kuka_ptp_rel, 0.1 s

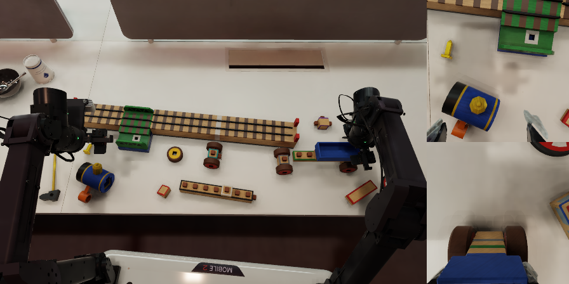R joints -5 115 99 -69 14 79, 399 -385 90, 3 -26 -96, -100 -8 -1, 52. L joints 11 79 82 -70 2 7, 310 356 201, 34 3 -94, 7 -100 0, 63. Camera 15 5 878, 43 4 -90, 8 -100 0

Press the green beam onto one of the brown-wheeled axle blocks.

R: PTP_REL {A1 0.01, A2 -0.35, A3 1.48, A4 -1.66, A5 0.10, A6 0.49}
R: GRIP(10.3)
L: GRIP(63.5)
